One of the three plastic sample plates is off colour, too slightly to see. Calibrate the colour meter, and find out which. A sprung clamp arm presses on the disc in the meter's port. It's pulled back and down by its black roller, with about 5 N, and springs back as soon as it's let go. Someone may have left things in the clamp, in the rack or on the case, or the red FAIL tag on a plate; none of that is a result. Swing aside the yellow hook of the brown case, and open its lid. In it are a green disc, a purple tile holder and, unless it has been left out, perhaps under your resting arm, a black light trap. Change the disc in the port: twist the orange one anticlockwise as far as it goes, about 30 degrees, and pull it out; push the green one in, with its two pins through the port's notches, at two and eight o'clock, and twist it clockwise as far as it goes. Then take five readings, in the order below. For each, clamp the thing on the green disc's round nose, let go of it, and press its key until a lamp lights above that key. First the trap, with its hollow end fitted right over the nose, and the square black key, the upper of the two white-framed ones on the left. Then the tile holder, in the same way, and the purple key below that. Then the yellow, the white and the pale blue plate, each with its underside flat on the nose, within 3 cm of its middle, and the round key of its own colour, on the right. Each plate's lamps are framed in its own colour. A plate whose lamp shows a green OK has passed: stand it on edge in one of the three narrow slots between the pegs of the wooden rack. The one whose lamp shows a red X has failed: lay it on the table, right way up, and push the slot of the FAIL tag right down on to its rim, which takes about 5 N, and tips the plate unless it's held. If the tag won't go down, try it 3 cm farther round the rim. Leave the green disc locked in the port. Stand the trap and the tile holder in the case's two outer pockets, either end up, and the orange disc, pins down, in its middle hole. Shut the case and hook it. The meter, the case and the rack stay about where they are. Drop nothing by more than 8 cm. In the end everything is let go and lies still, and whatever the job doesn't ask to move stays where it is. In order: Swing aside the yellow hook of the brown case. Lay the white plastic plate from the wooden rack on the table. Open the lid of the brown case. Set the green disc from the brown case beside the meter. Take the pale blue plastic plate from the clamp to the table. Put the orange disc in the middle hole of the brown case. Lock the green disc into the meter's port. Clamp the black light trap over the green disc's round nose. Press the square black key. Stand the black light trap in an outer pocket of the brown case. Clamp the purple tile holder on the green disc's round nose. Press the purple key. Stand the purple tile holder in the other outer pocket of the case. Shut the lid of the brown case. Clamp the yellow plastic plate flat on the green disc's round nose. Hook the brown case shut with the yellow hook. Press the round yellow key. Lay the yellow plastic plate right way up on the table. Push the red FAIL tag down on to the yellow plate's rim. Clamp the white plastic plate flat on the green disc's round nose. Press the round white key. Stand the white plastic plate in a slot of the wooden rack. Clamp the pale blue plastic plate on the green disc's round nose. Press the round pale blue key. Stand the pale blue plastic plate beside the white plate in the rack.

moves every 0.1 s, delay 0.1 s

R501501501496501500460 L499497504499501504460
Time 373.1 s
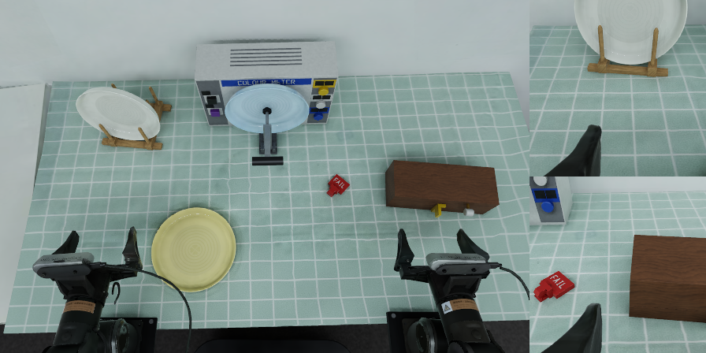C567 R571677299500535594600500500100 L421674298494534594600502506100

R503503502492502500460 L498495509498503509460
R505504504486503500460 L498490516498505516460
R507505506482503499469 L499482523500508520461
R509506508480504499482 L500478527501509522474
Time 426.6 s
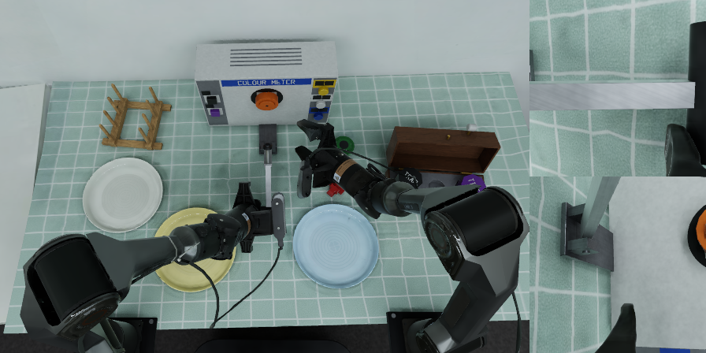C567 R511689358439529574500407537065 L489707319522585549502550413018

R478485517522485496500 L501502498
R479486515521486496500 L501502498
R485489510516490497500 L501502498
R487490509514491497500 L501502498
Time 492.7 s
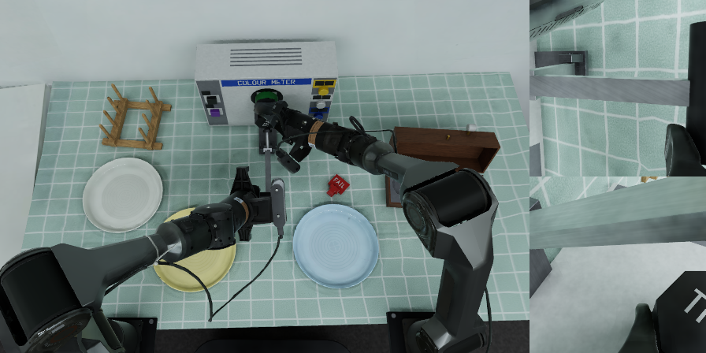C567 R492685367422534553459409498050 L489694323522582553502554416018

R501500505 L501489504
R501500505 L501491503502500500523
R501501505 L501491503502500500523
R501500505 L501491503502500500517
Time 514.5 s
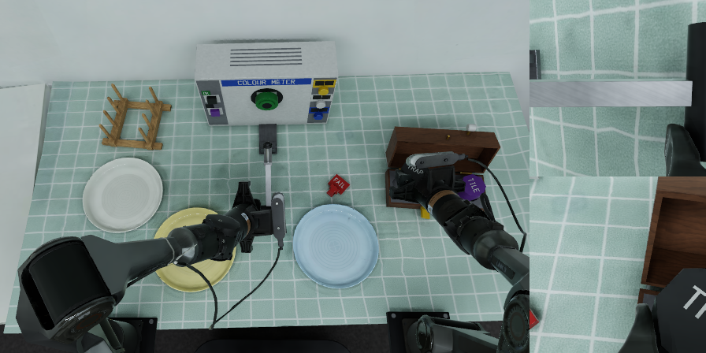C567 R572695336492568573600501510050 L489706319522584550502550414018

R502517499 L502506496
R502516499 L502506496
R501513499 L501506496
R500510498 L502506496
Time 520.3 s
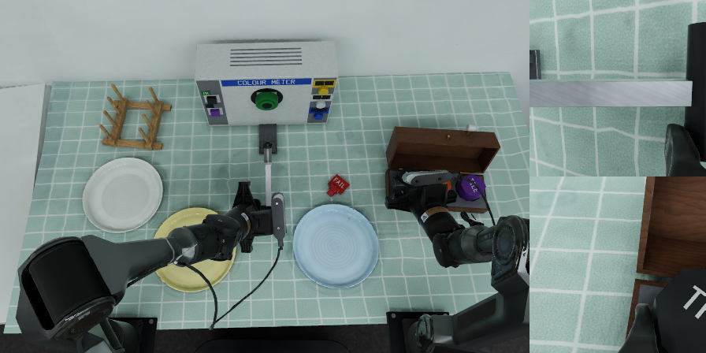C567 R573704337492556582600501509051 L489706319522584550502550414018

R500502498499500500510 L502506496
R500502498 L501506496
R500502498 L502506496
R500502498 L502506496
R501493490 L502506496
R502484481 L501506496
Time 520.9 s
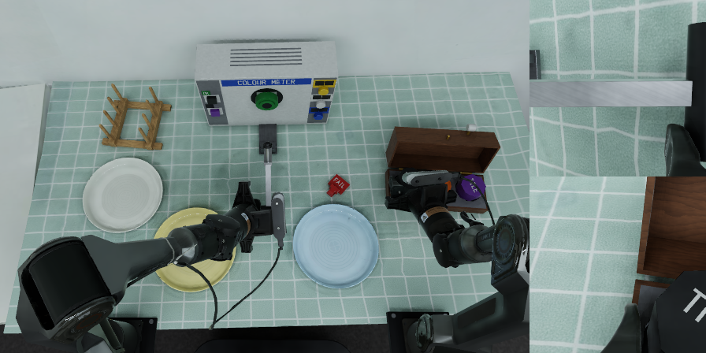C567 R573704337492556582600501509062 L489706319522584550502550414018

R506474474500503500500 L502506496
R508470472500505500500 L502506496
R518474478501511501500 L502506496
R528479485501517501500 L502506496
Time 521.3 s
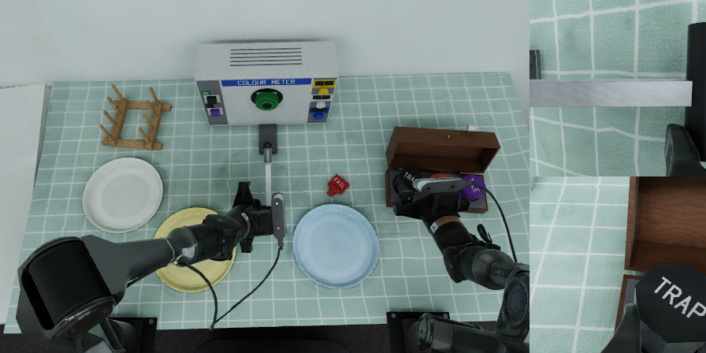C567 R577694329497554584600500504062 L489706319522584550502550414018

R536488490500520501500 L502506496
R542495492499523501500 L502506496
R545499491498523501500 L501506496
R544500492498522500500 L501506496
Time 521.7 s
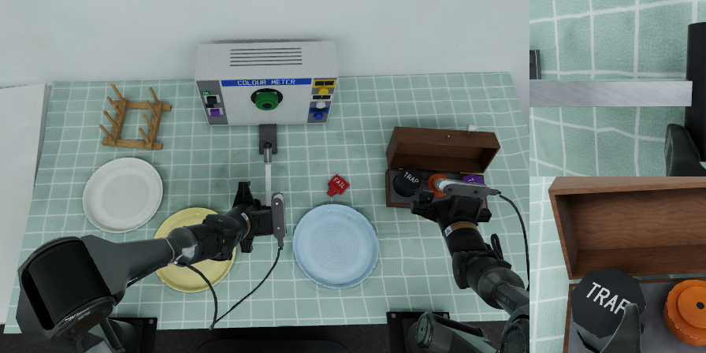C567 R589692326516555582598501480062 L489706319522584550502550414018

R531498495499515500500 L502506496
R527497497500512500500 L502506496
R524498497499511500500 L501506496
R523499497499511500500 L501506496
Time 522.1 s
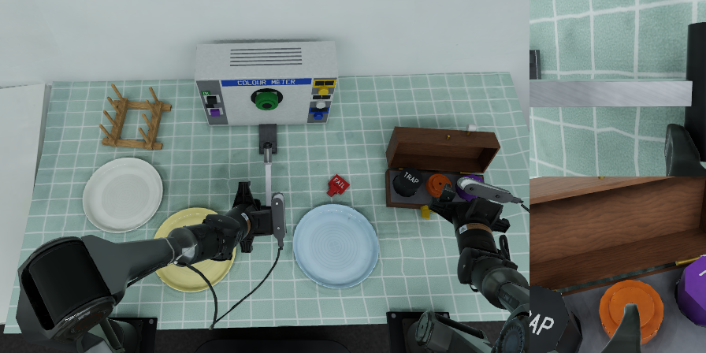C567 R599691324529555578593501464062 L489706319522584550502550414018

R520500497498510500500 L502506496
R515500498499507500500 L502506496
R509503502499504500500 L501506496
R506506505 L502506496
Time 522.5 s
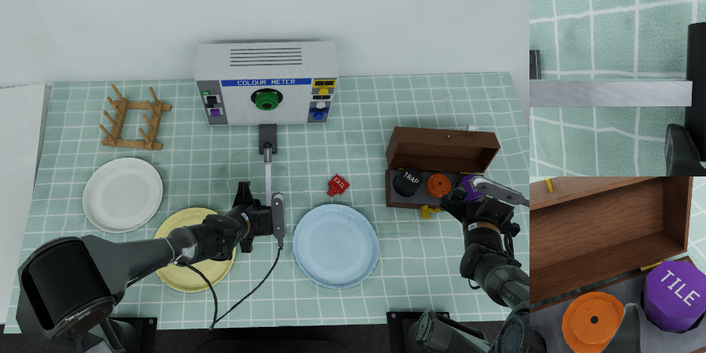C567 R604692323536557574590500456062 L489706319522584550502550414018

R505505508 L502506496
R504503509 L501506496
R504502509 L501506496
R504502509 L502506496
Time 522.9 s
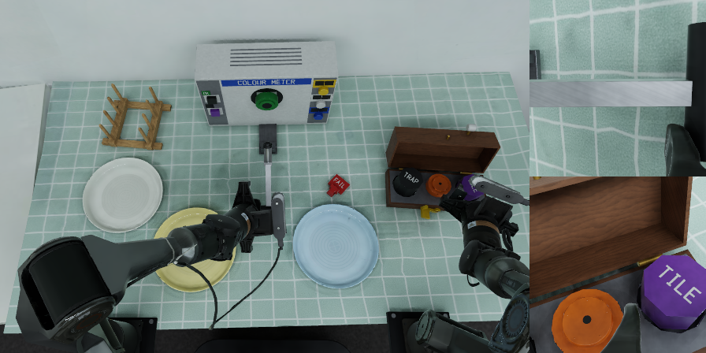C567 R605695324537558573589500455062 L489706319522584550502550414018

R503500507 L502506496
R502498506 L502506496
R502497505 L502506496
R501497504 L502506496
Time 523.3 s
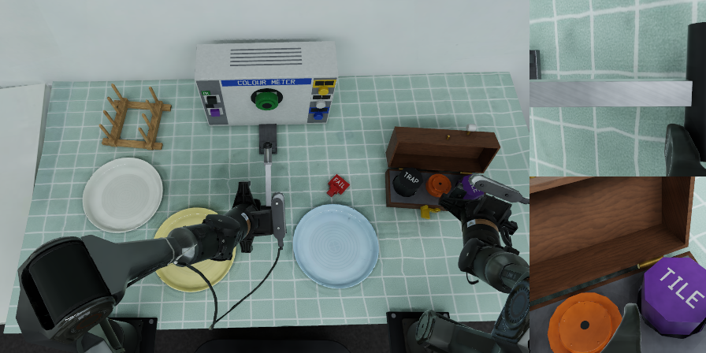C567 R605695325537557573589500455062 L489706319522584550502550414018

R501497504 L502506496
R501497504 L502506496
R501497504 L502506496
R501497504 L502506496
R501497504 L502506496
R501498503 L502506496
R500499502 L502506496
L502506496
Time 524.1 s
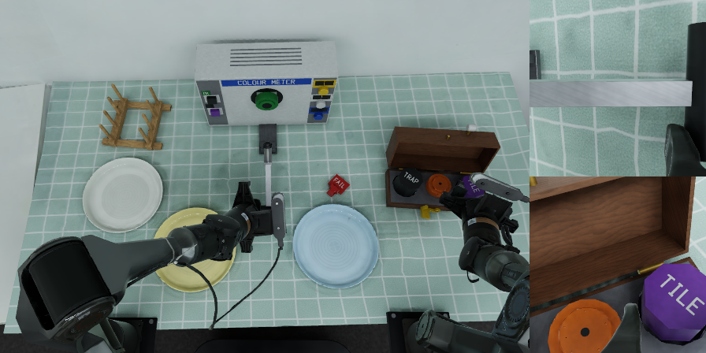C567 R606695326537557574589500455062 L489706319522584550502550414018

L502506496
R503508506 L502506496
R506514510500501501500 L501506496
R505512510 L501506496
R505509510 L502506496
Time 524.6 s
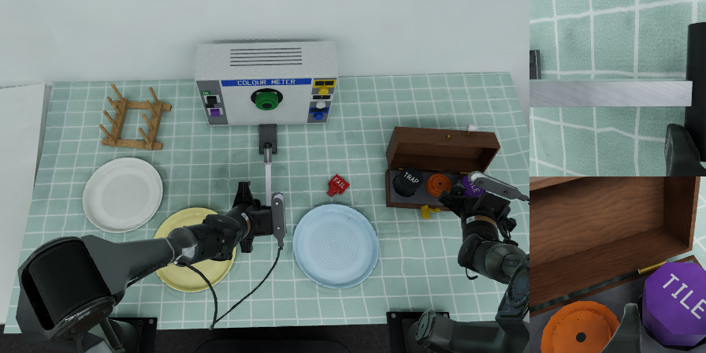C567 R607699328537557573589500455062 L489706319522584550502550414018

R505509509501501500500 L502506496
R504509509 L502506496
R504508508 L502506496
R503505506501501500500 L502506496
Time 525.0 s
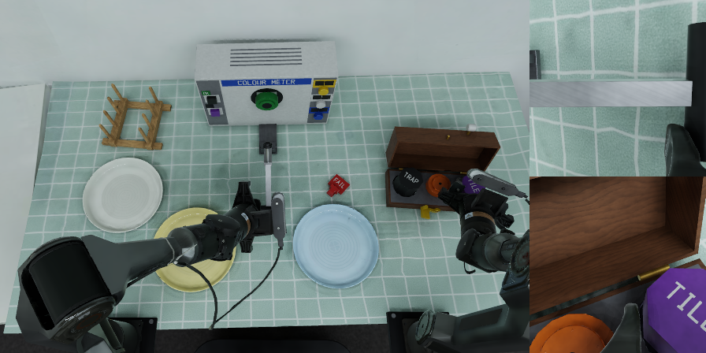C567 R609702331538557573589500454062 L489706319522584550502550414018

R502504505 L502506496
R502503506 L502506496
R503504506 L502506496
R503504507 L502506496
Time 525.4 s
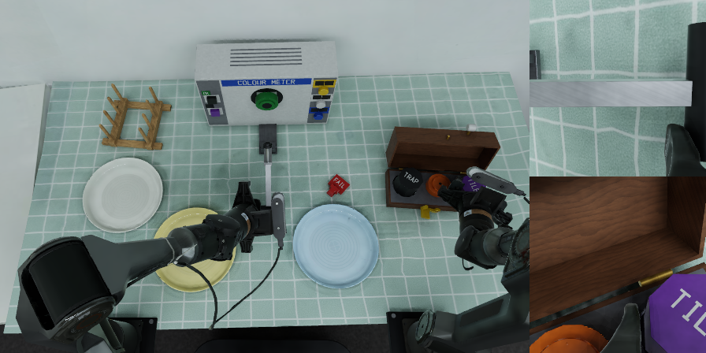C567 R610704333538557573589500454062 L489706319522584550502550414018

R502503504 L502506496
R500502502 L501506496
R499502500 L502506496
R499502499 L502506496
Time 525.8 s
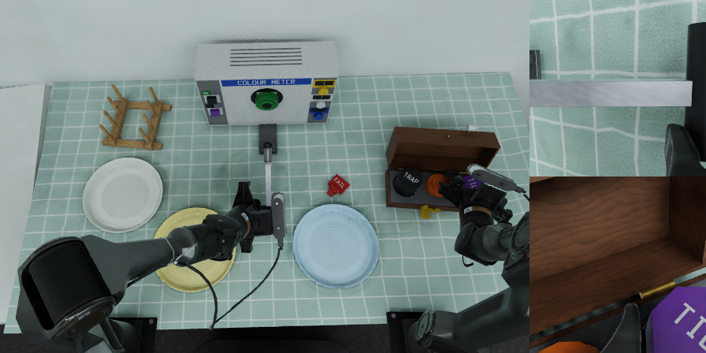C567 R610704334539556574589500454062 L489706319522584550502550414018

R498502499 L502506496
R499502499 L502506496
R499502499 L502506496
R498502499 L502506496
R499502499 L501506496
R499502499 L501506496
R498502499 L502506496
R499502499 L502506496
R499502499 L502506496
R498502499 L502506496
R499502499 L502506496
R499502499 L502506496
R498502499 L502506496
R499502499 L502506496
R499502499 L501506496
R498502499 L502506496
R499502499 L502506496
R499502499 L502506496
R498502499 L502506496
R499502499 L502506496
R499502499 L501506496
R499502499499500501460 L501506496
R499502499499500501460 L502506496
R499502499499500501460 L502506496
R499502499499500501460 L502506496
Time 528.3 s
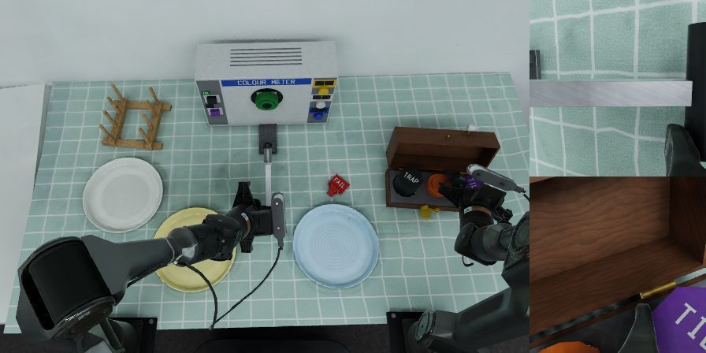C567 R610704334539556574589500454050 L489706319522584550502550414018

R499502499499500501460 L502506496
R499491499 L502506496
R499479499 L501506496
R492471501501495495490 L501506496
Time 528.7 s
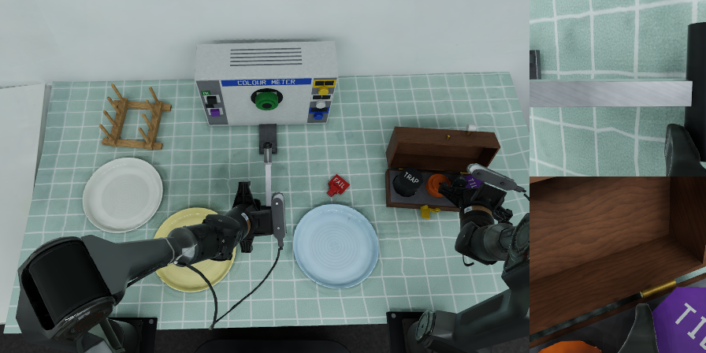C567 R610702334538558572589500454050 L489706319522584550502550414018

R485467504504489490490 L502506496
R479471506505484485490 L502506496
R475476505505482484490 L501506496
R472478505505481482490 L502506496
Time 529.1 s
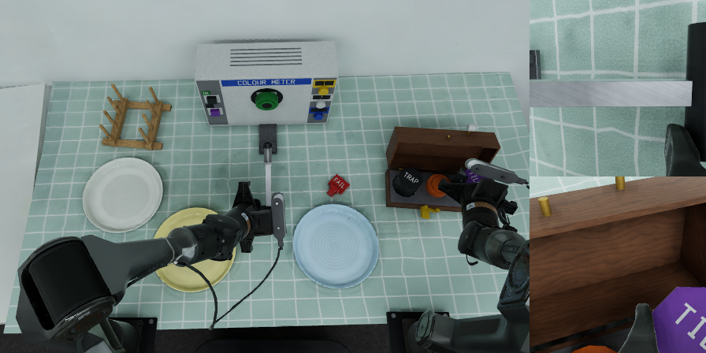C567 R605694335534552579593492465050 L489706319522584550502550414018

R470477505507480482490 L502506496
R469478505507480482490 L502506496
R467479505507480482490 L501506496
R465480505507480482490 L502506496
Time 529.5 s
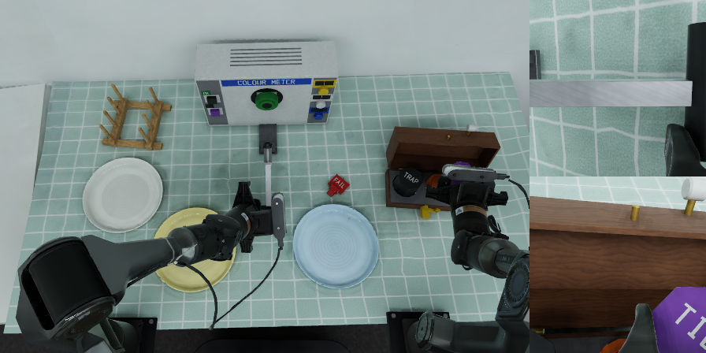C567 R596689337524543587596476485050 L489706319522584550502550414018

R465481505508480482490 L502506496
R465482505508480483490 L501506496
R464483505508480483490 L502506496
R462485505507479483490 L502506496
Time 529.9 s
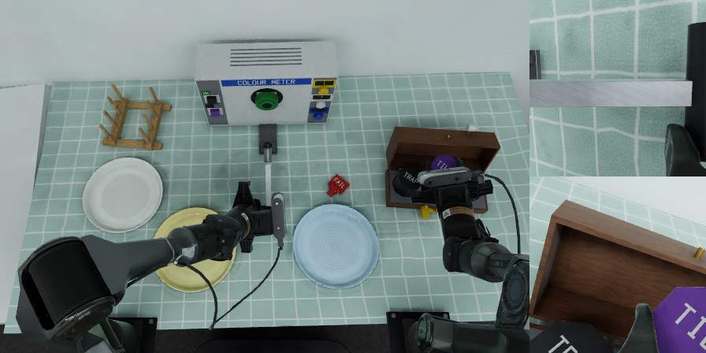C567 R585685339511534593592460504050 L489706319522584550502550414018

R462487505507480483490 L501506496
R462489505507480483490 L502506496
R462490506507480483490 L502506496
R462491507508480483490 L502506496
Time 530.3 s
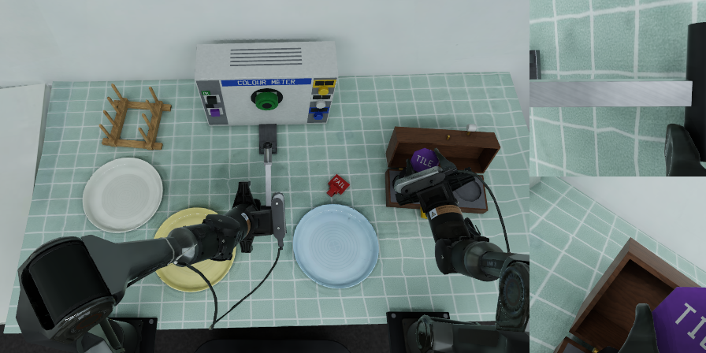C567 R573683341495529596580444521050 L489706319522584550502550414018

R462491509508480484490 L502506496
R462489512509480484490 L501506496
R462489513509480484490 L501506496
R462490513510481484490 L502506496
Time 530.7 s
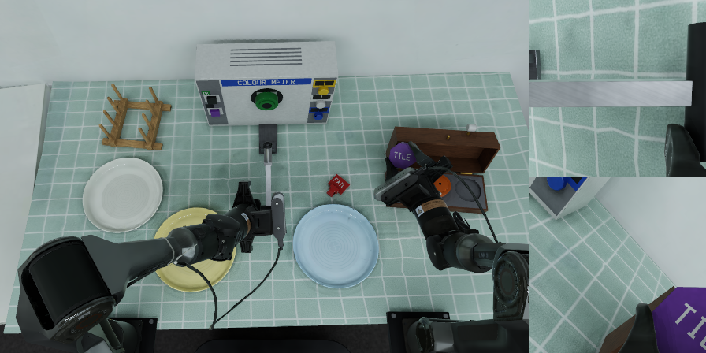C567 R561682344479525594562429533050 L489706319522584550502550414018

R462491513510481484490 L502506496
R462492513510481484490 L502506496
R462492513510481484490 L501506496
R462494513510481484490 L501506496
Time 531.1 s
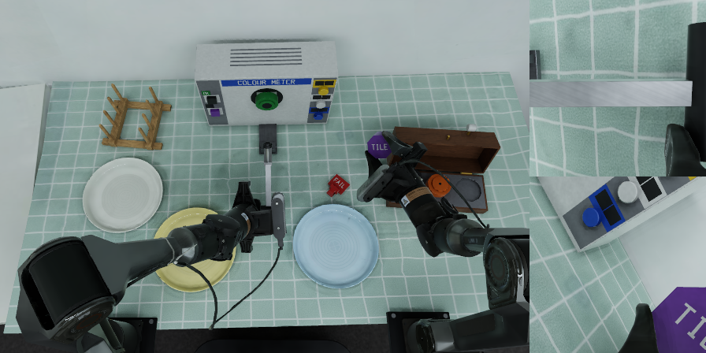C567 R549680349464522590541417537050 L489706319522584550502550414018

R462496513509481484490 L502506496
R461499512509482484490 L502506496
R461500511509482484490 L502506496
R461500511509482484490 L502506496
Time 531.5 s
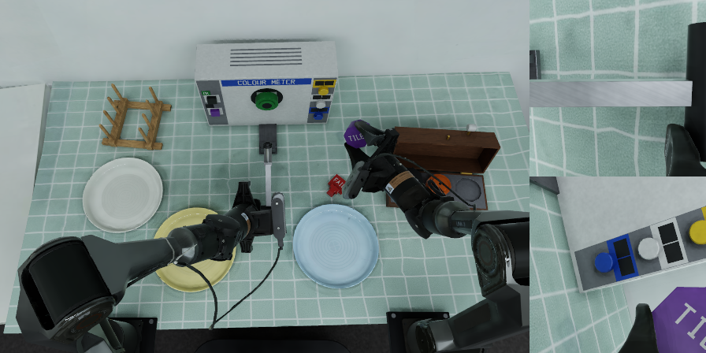C567 R537680354449522583518408535050 L489706319522584550502550414018

R461500510509482484490 L502506496
R460501510510482484490 L502506496
R459502509510482484490 L502506496
R459502508510482484490 L501506496
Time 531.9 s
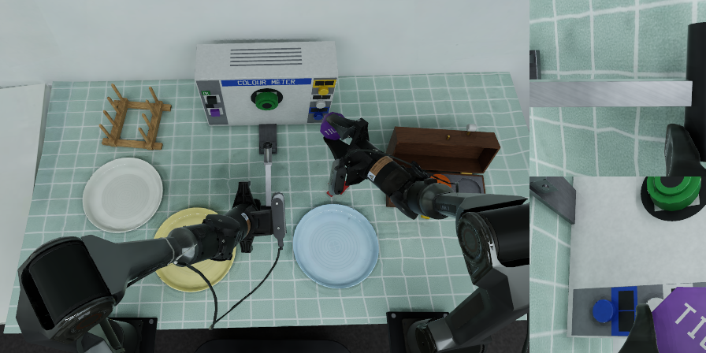C567 R524681358437524574495404527050 L489706319522584550502550414018

R459502508510482484490 L502506496
R459502507511482484490 L502506496
R461503507511483484490 L502506496
R473502504508488489490 L502506496
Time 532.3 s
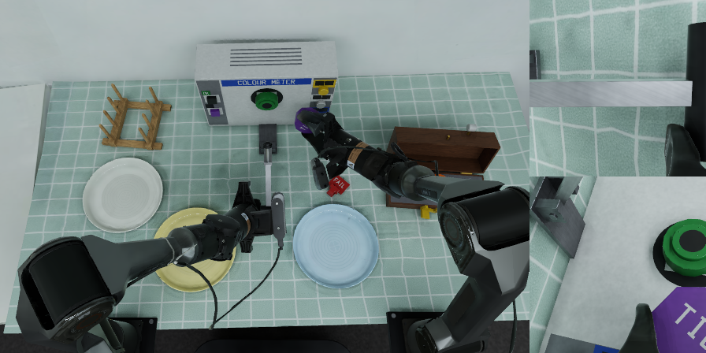C567 R510683361428529563474404514050 L489706319522584550502550414018

R477501503507490491490 L502506496
R478500503507491492490 L502506496
R478499504507491491490 L502506496
R482499502506492493490 L502506496
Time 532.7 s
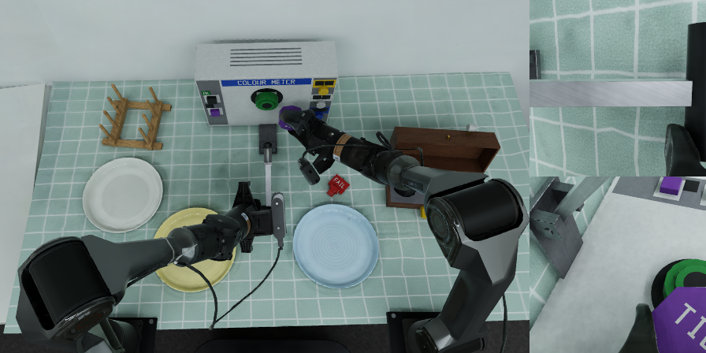C567 R503684362425532557463407504050 L489706319522584550502550414018

R485499502504493496490 L501506496
R487498502503493498490 L501506496
R488497502502494499490 L502506496
R489497502501494499490 L502506496
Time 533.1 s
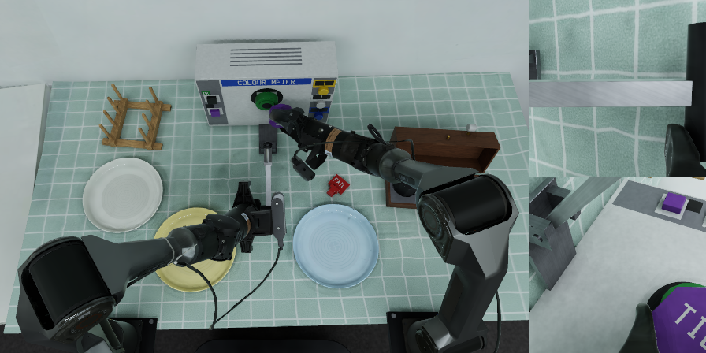C567 R499685364422533553459409498050 L489706319522584550502550414018

R489497502501495500490 L502506496
R490497501500495500490 L501506496
R491497501500495500490 L501506496
R493497500500496500490 L502506496
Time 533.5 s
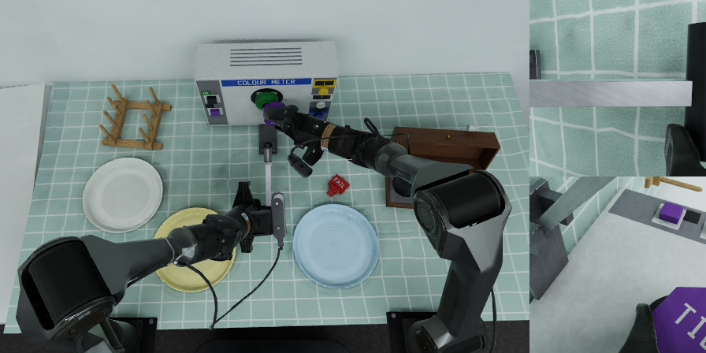C567 R496685365420534549458409495050 L489706319522584550502550414018

R496496499 L502506496
R497496499 L502506496
R498496499 L502506496
R498496500 L501506496
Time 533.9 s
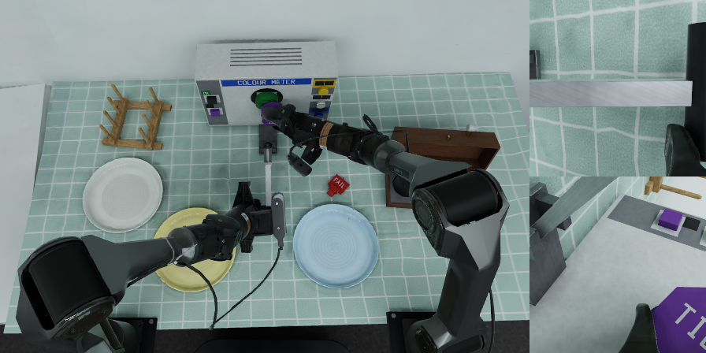C567 R496685365419535548458409495050 L489706319522584550502550414018

R498496499 L502506496
R498496499 L502506496
R498496499 L502506496
R498496499 L502506496
R498496499 L502506496
R498496499 L502506496
R499496499 L502506496
R499497500 L502506496
R499497500 L501506496
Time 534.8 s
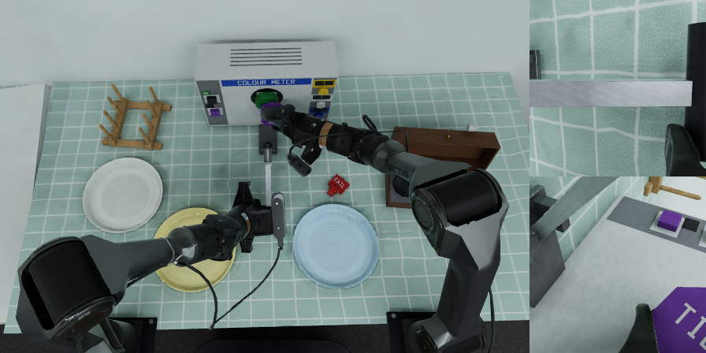C567 R495685364419535547458409495050 L489706319522584550502550414018

R499497500 L502506496
R500497500 L502506496
R500497500 L502506496
R500497500 L501506496
R500497500 L502506496
R500497500 L502506496
R500497500 L502506496
R500497500 L501506496
R500497500 L501506496
R500498500 L502506496
R500498500 L502506496
R500498503 L502506496
R499498507 L502506496
R498499509 L501506496
R497502509 L501506496
R497506506 L502506496
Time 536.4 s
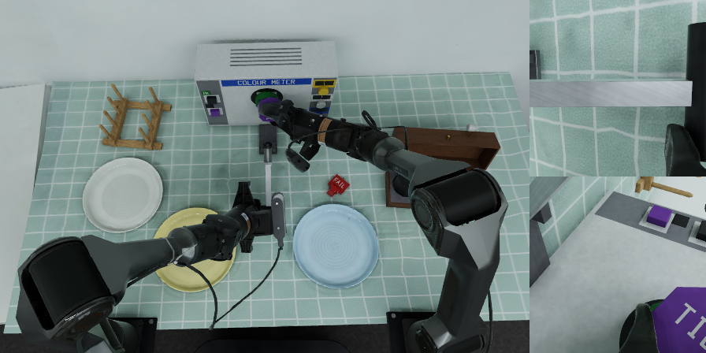C567 R494683366418533546459409493050 L489706319522584550502550414018

R496504506 L502506496
R496503506499507500490 L502493499499501500490
R497502507500512500490 L501480502501501500490
R499502507500511500490 L501468507503501500490
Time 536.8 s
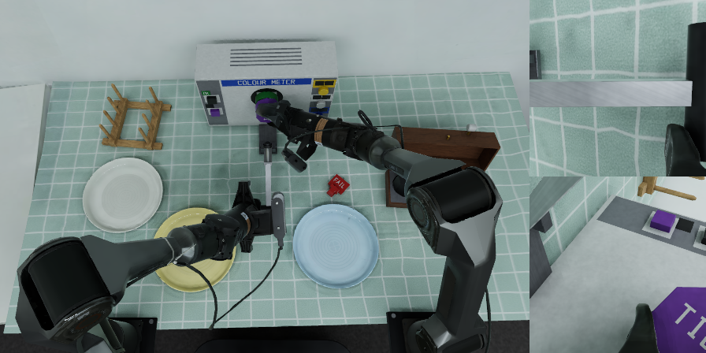C567 R492684366420534549459409496050 L489704320522584550502550414018

R502501506500507499490 L501465510504501500490
R502500505500504499490 L501471508504501500490
R502500505 L501476509503501500490
R502500505 L501482508
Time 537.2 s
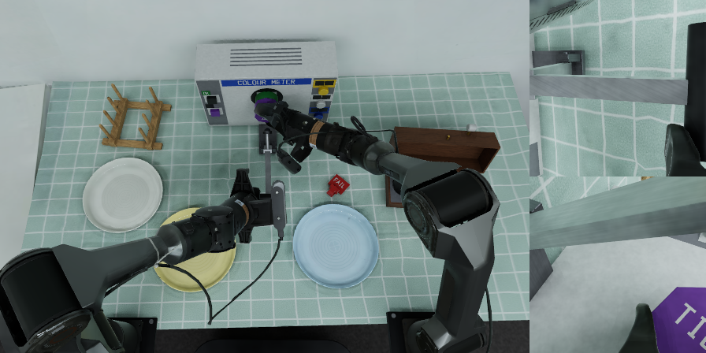C567 R492685367422534552459409498050 L489693323522581554502555417018

R503500505 L502486507501501500490
R502500505 L502490505
R502500505 L501495502500501500490
R502500505 L501498501
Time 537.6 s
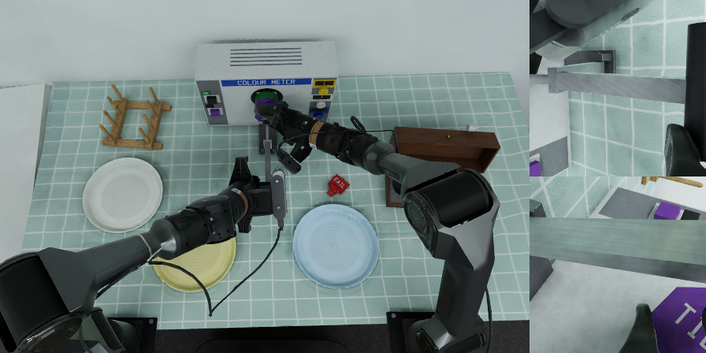C567 R492685367422534552459409498050 L489687327522580556502557418018

R502500505 L501499500500501500490
R502500505 L501499500
R503500505 L501499500
R502500505 L501498500
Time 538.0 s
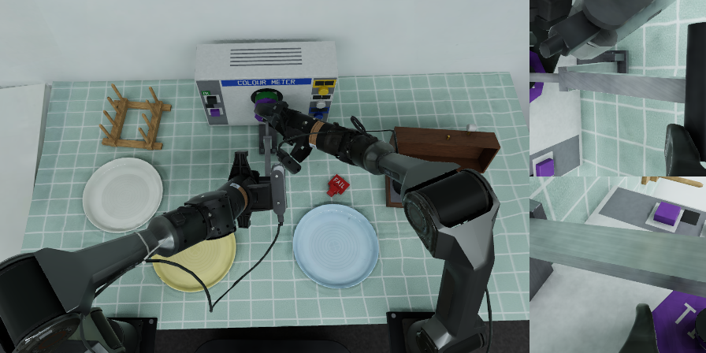C567 R492685367422534552459409498050 L489685329522579557502559419018

R502500505 L501500499499501500490
R503500505 L501501499
R502500505 L501501498
R502500505 L502501498500500500522
